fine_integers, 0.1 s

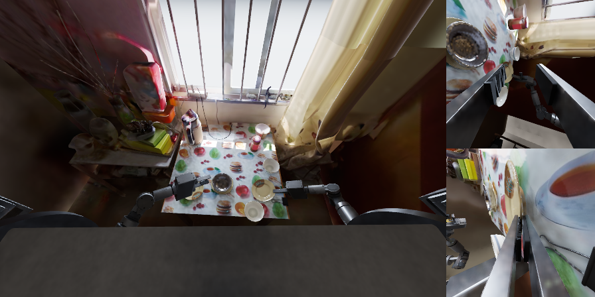R 404 -332 50, 15 83 -53, -10 -52 -85, 2. L 403 81 233, 44 -84 -30, 14 -27 95, 40. Base. Camera 62 2 976, 59 -1 -81, -1 -100 0
40366,-33208,5040,-21229,1970,-1066,249,40338,8117,23271,18390,4511,3293,3963,0,0,0

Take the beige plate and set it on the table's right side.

40380,-33221,4854,-21232,1961,-1070,4132,40347,8128,23262,18390,4496,3293,4008,-2,-20,-2
